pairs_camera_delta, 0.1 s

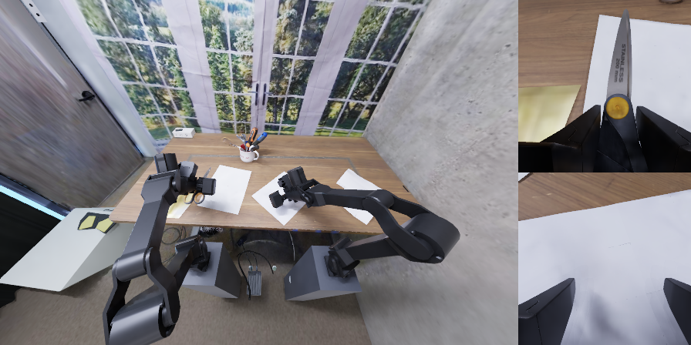R 111 98 707, -33 9 94, 87 -36 34, 64. L -250 45 614, 8 -1 100, 99 10 -8, 20. Camera 626, 0 -68 -73

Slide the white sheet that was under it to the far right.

R: position x=+0 y=+5 z=+6 rotation rx=-0.1 ry=-0.1 rz=-0.3 grip=+2 | L: position x=+0 y=+0 z=+0 grip=-20
